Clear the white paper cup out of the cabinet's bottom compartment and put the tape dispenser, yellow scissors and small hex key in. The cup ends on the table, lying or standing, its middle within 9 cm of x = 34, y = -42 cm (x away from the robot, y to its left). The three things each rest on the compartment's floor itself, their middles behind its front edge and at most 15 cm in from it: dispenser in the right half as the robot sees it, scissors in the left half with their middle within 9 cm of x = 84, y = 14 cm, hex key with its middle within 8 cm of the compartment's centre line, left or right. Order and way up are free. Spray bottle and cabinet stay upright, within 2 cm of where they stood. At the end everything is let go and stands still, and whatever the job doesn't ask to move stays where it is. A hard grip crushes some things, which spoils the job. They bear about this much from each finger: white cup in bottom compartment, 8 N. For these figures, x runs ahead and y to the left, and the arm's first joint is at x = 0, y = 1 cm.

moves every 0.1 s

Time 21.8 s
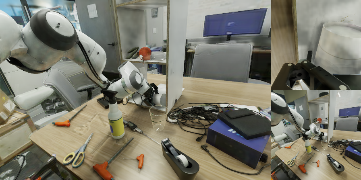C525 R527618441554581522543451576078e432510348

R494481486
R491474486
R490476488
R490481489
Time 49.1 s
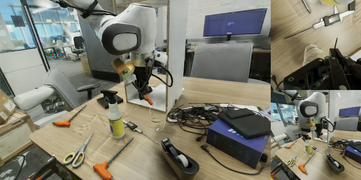C525 R500576381492597522460476589001e425450304

R514503536500494502499
R513505539501494501499
R512505544502494501499
R511506535501496500499
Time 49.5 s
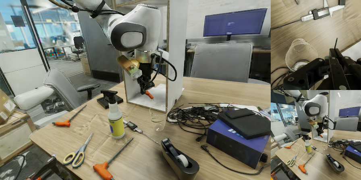C525 R502575393489596525456473585001e426454312

R511508537503496499499
R510510539505496498499
R509511544507495497499
R509510535505497497499
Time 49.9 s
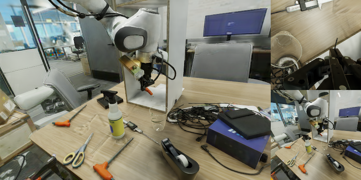C525 R502576403488595529452469582002e428458317

R511513536506497494499
R512516539507497492499
R512518545509497490499
R511516535507498491499
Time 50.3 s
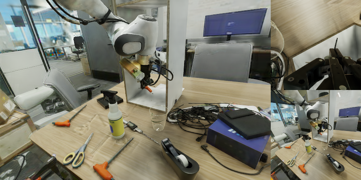C525 R502579416491592537447464577002e429463322

R512520535506498489499
R513522536507498486499
R514524539508498484499
R515530540506498480499
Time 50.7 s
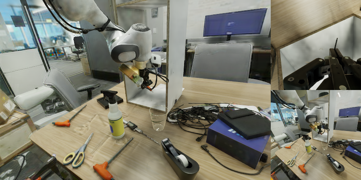C525 R503584426500590544440465572002e430468328

R518534539505499477499
R517529531503500480499
R519532529502500479499
R522533528501499477499
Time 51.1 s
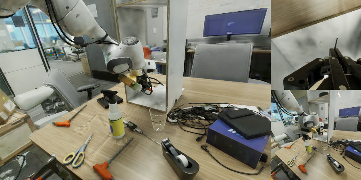C525 R505592434514587546434473570002e430476334

R520525523501499480499
R519529524501496480499
R520532526501493479499
R520527524501493482499
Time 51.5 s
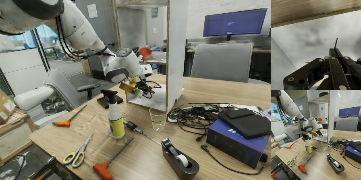C525 R509601441528583548426487566002e431487341

R522529524500489485499
R523529525500485486499
R523527526500480488499
R522525526499477490499
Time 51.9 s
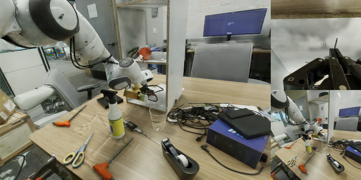C525 R511609446529582550417495556002e436496343

R520516519500483493499
R516513518499483495499
R509513519498481497499
R505509517498484497499
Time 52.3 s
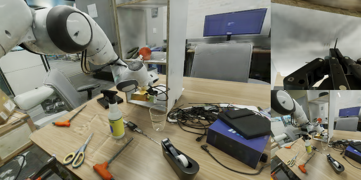C525 R515614450522581553408499540002e444503342

R504509515499486498499
R504510513498486498499
R504511512499489498499
R505511512499493498499
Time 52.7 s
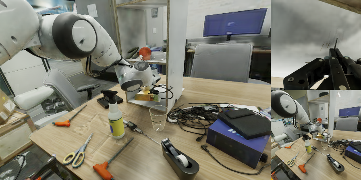C525 R516616453515582555404499527002e447507341

R505511511500496498499
R504510510500498498499
R503510507
R503511505
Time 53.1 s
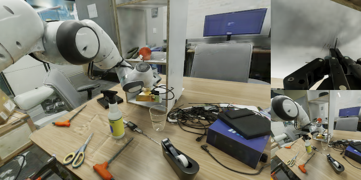C525 R516619455514582555403499526002e448510342

R503509504
R502506504
R502504503
R502503503
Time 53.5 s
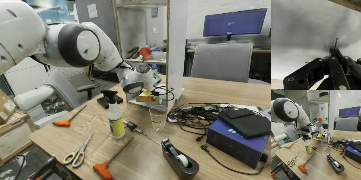C525 R516620455514582555403500525002e448512342

R502503502
R502503502
R502503502
R501503501
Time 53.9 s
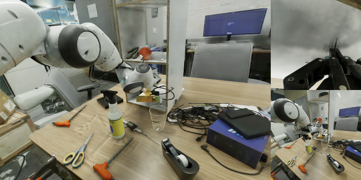C525 R517620456514582555403501524002e448512342

R501503500
R501503499
R500503499
R500503498
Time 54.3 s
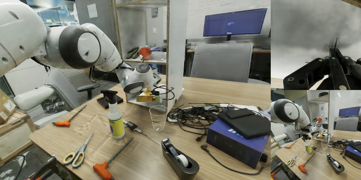C525 R517620456515582555403501525002e448513342

R500503498
R500503498499500500514
R500503498499500500513
R500502499499500500511
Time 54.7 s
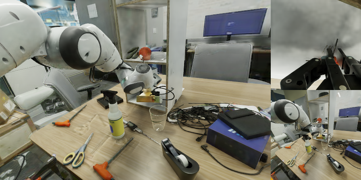C525 R517620456515582555403501525013e448513342

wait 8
R497492493
R496483487
R496481485499505501500
R495479484499509503500
